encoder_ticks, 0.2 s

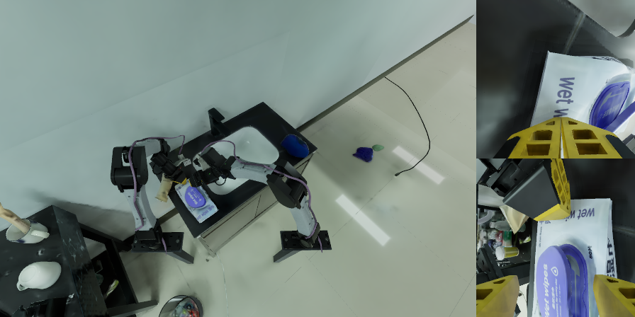R joints 55 121 87 -17 -26 32, 243 160 94, -3 72 -70, 53 -58 -62, 53. L joints 1 118 73 -71 33 40, 269 238 36, -35 -55 -76, -38 -65 65, 0. Camera -166 -16 943, 53 -1 -85, -1 -100 1
2677,3419,3041,1852,1757,2416,53,2065,3386,2882,1235,2423,2506,0

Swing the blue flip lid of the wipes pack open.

2681,3424,3016,1825,1725,2410,52,2065,3389,2877,1256,2414,2509,0
